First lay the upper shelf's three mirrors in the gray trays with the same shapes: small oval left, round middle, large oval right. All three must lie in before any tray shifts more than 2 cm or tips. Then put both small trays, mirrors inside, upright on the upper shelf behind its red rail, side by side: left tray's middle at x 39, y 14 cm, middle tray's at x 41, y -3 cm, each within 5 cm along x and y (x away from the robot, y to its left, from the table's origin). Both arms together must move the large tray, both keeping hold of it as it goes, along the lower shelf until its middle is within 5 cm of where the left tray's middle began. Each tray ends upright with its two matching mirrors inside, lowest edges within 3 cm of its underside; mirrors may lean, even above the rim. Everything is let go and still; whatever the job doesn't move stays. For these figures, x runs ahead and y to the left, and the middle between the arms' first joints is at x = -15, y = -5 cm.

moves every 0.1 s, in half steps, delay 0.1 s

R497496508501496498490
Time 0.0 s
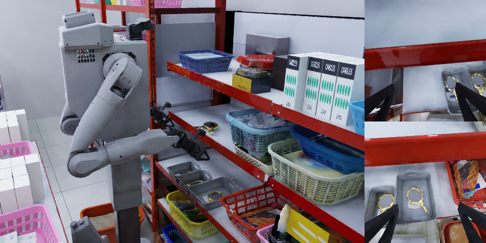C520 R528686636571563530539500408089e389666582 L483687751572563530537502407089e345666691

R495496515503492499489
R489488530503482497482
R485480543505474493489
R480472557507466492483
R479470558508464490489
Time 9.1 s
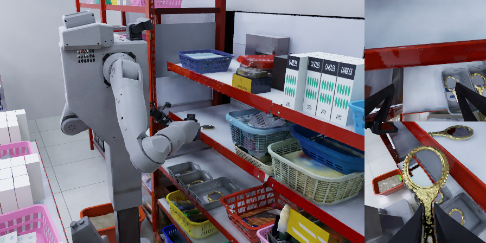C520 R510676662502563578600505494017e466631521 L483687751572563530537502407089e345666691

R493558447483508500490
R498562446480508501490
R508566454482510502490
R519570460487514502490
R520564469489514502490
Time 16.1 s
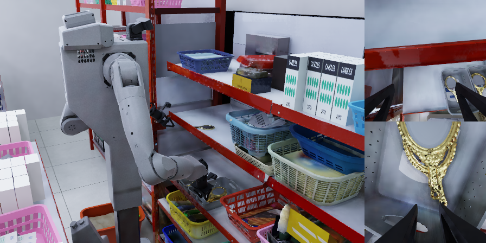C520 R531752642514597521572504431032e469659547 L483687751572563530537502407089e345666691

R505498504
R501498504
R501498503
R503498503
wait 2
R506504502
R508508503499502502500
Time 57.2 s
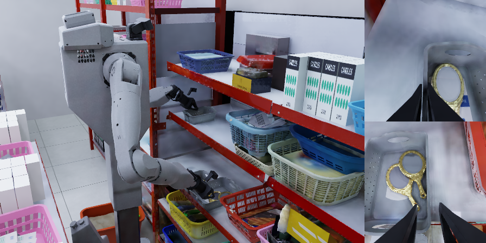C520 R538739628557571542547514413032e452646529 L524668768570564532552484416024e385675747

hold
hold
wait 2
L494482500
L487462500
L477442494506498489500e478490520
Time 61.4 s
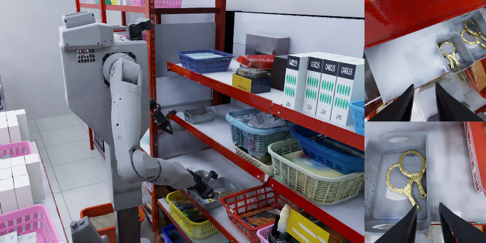C520 R538739628557571542547514413032e452646529 L482698725556583494503491400031e356643780

L512534489501496498500
L512552477499494497500
L511562468496494499500
L523560470497490497500
L537554473499484491500
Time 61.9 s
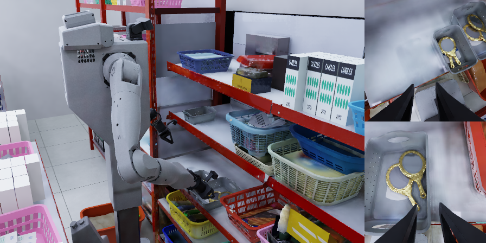C520 R538739628557571542547514413032e452646529 L485710721558582497507491401031e358651772

L544552473499482491500
L548548473498480489500
L555546477500478487500
L557548476500476487500e520564403
L537528479499486491500e510544425
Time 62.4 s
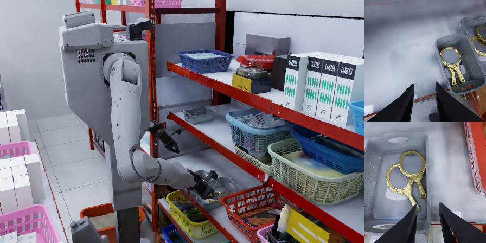C520 R538739628557571542547514413032e452646529 L496722716565575508523490403031e362663756

L538530477497484490500e512540424
L543542475498480489500
L547552476500478489500
L534532476498488493500
L531522485500490494500e516524438
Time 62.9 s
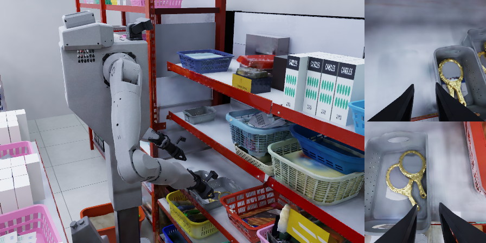C520 R538739628557571542547514413032e452646529 L505731712570570516534487407031e366672741

L532516494501488492500e514522437
L527524489500486494500
L518524474497492497500
L516516485499494497500
L513510494e506508464
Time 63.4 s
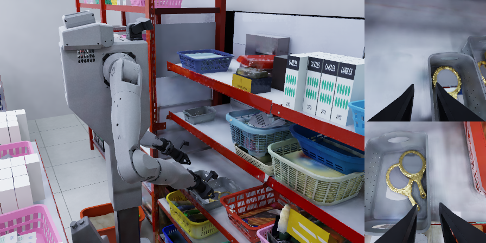C520 R538739628557571542547514413032e452646529 L511736708572566522541485410031e370677729

L515506499499496496500e505508463
L512508496499494497500
L507514486498496499500
L507514486498496499500
L508506494
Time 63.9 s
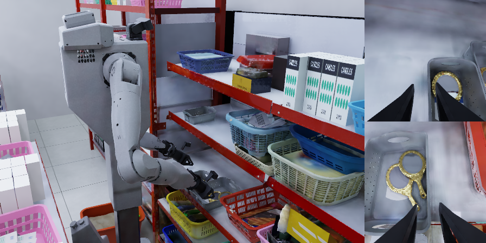C520 R538739628557571542547514413032e452646529 L514738709573564525545484412031e372678723

L505502498e501502479
Le498502482
hold
L498502495
L498502495
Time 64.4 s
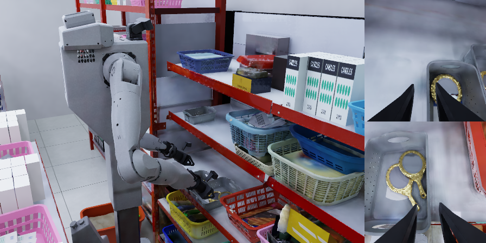C520 R538739628557571542547514413032e452646529 L516737709573563526546484413031e372679720

hold
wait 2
L503510499
L506520496
L512538491
L516548485501502498500
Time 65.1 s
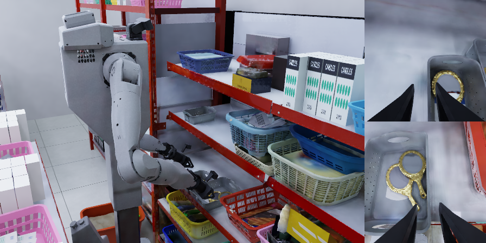C520 R538739628557571542547514413032e452646529 L514743708572565526546484412031e373679719

L521544488
L519540494e524508479
L515528499e517506481
L512518496
L509506499501500498468
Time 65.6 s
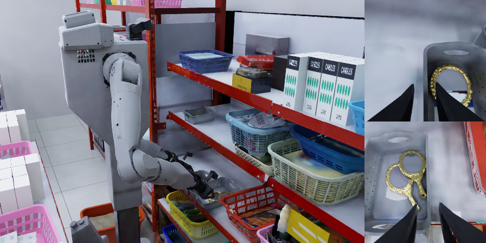C520 R538739628557571542547514413032e452646529 L517753706572565525545485412031e377680716

L508498501501500498468
L506496500501500498482
L504496499
L504496499
L506496502
L504480501
L504466499
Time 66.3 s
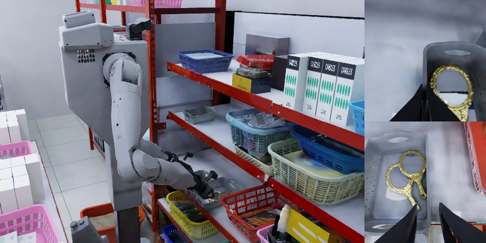C520 R538739628557571542547514413032e452646529 L517752706572564525544485412004e377680716

L503442499
L502428501
L501450504
L501482504e491498495
L497502503e494500492
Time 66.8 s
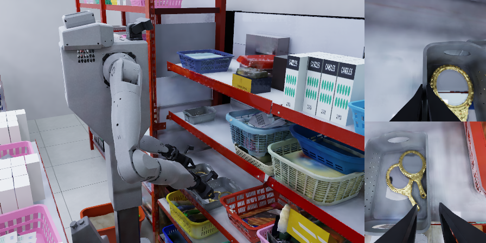C520 R538739628557571542547514413032e452646529 L519740706573563525544484412004e376680716

L497502503
L499498496
L502496494
L501496496
hold
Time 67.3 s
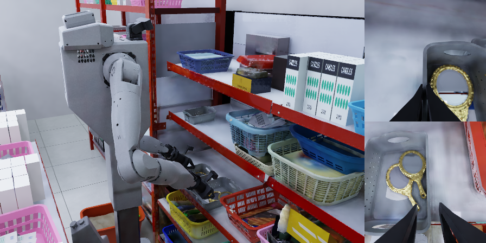C520 R538739628557571542547514413032e452646529 L518741707572564526545485412004e375680716

hold
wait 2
L494490504
L487482508498502499496
L469462516497506501496
L450452527499506502496
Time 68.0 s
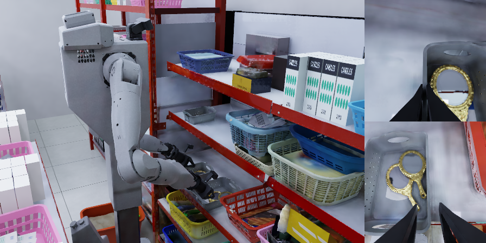C520 R538739628557571542547514413032e452646529 L517736706574563523543482411004e371678718

L435436540499508502496
L425426537497508501496
L423420536497510501496e412458543
L421420536497510501496e414454539
L423420532497510503496
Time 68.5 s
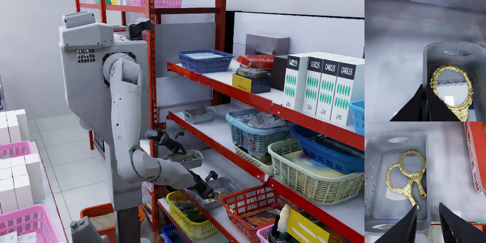C520 R538739628557571542547514413032e452646529 L503719715575564518537482409004e356672727

L425418526497512501496
L438414520500510500496
L451410519503508499496
L469402504502508494496
L485392495503506491496e475480506
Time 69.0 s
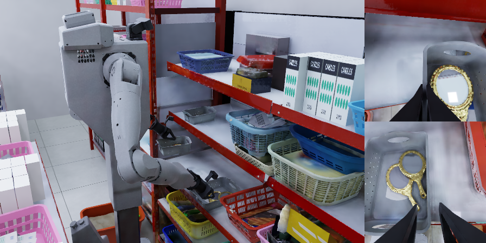C520 R538739628557571542547514413032e452646529 L489698720576564511530481407004e341661737

L494388492504504489496e486494491
L502386488504502489496
L505386485504504489496
L510386489505504487496
L527400497504500489496e540534478
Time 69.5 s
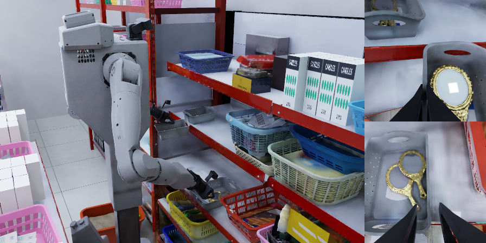C520 R538739628557571542547514413032e452646529 L488670716582556509523481405004e340660736

L540414501503498491496e563552465
L561440509500494494496
L572458513499492496496
L567474513499492497496
L567484513499494497496
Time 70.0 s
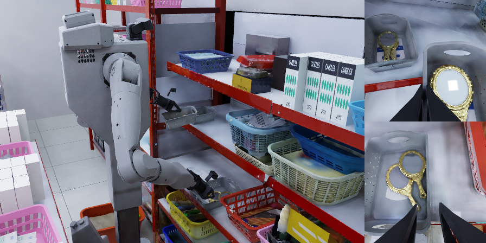C520 R538739628557571542547514413032e452646529 L501654718585551514526482405004e358672729

L571490517500492500496
L577492517500492500496
L554488511499494497496
L552488510498496499496
L559492513499494502496
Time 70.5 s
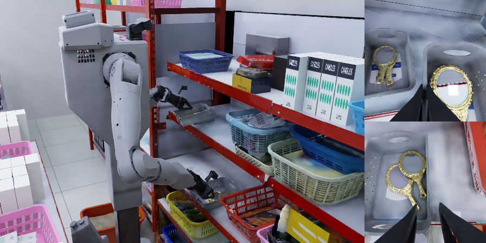C520 R538739628557571542547514413032e452646529 L515651721584551518531482407004e378680722

L577494517499492502496
L555488513499494497496
L552492510498494499496
L559500514499492502496
L569506514499492504496
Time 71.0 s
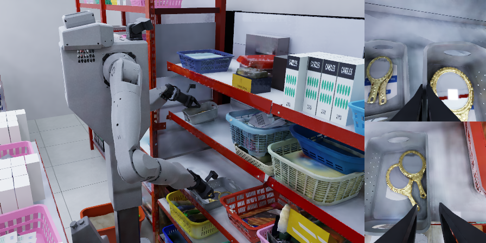C520 R538739628557571542547514413032e452646529 L529652725582553523537482409004e393682717

L572506517499492502496e575502467
L570516519499492504496e570500465
L550520516499494504496
L540532512497496508496
L539540516499494508496
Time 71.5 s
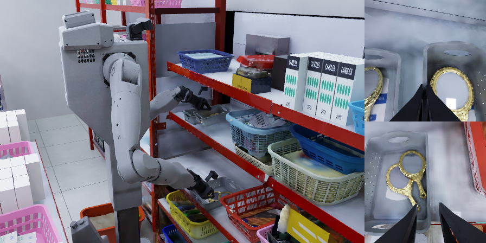C520 R538739628557571542547514413032e452646529 L543656728579555527542483411004e408682711

L534550517499494510496
L528548512496496511496e524498479
L513536507497498509496e514498479
L507526505497498508496
L503516499498502506496
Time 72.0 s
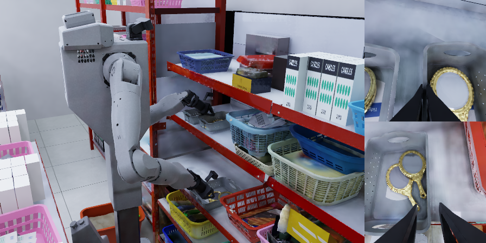C520 R538739628557571542547514413032e452646529 L548666731573562528547485413004e412682709

L503514499
L503506499497500501523
L502502501497500501523
L500502500497500501518
L499502502
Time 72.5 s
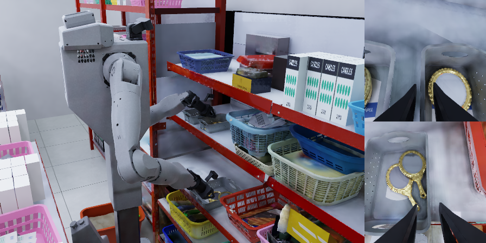C520 R538739628557571542547514413032e452646529 L548668730572564526546484413026e412682708

L499504502
L500504500
hold
L494484500
L487464500503500499500
